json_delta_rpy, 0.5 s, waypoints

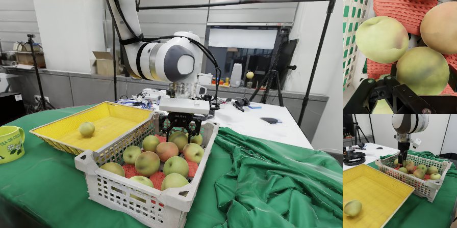R 579 -117 66, -1 0 -100, -36 93 0, 70. Camera 93 -297 357, 86 38 -34, 42 -91 5

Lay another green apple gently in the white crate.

{"arm": {"position": {"x": 2.7, "y": 0.4, "z": 5.0}, "rotation": {"roll": -0.3, "pitch": -0.2, "yaw": -0.6}, "grip": 0.35}}
